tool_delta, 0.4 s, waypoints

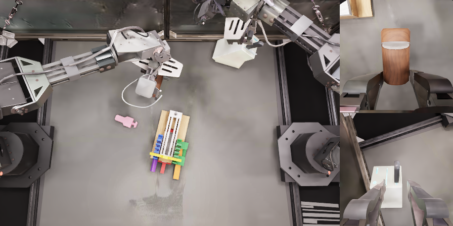R 243 578 329, 48 87 -14, -32 3 -95, 34. L -28 696 255, -5 100 -6, -95 -3 31, 37. Camera 769, 2 98 18, 100 -2 0

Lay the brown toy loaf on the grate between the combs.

R500500500500500500501 L584413482504497493463
